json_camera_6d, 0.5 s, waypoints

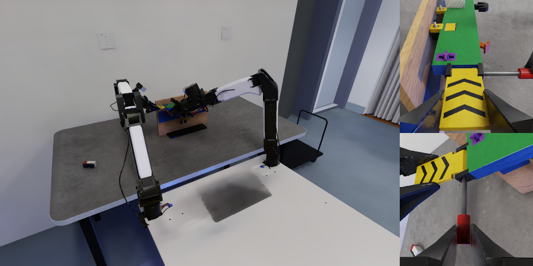R -146 -103 1125, -81 23 54, 58 43 69, 10. L -226 -134 1156, 75 16 64, 52 46 -72, 34. Camera 666, 0 -87 -49
{"right": {"position": [-0.146, -0.103, 1.125], "rotation": [0.077, -0.871, 0.485, 0.580, 0.434, 0.689], "gripper": 0.010}, "left": {"position": [-0.226, -0.134, 1.156], "rotation": [0.413, -0.873, -0.260, 0.517, 0.459, -0.722], "gripper": 0.034}}

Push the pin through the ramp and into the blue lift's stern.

{"right": {"position": [-0.149, -0.105, 1.130], "rotation": [0.082, -0.872, 0.483, 0.580, 0.436, 0.688], "gripper": 0.008}, "left": {"position": [-0.226, -0.134, 1.156], "rotation": [0.403, -0.877, -0.263, 0.517, 0.455, -0.725], "gripper": 0.000}}
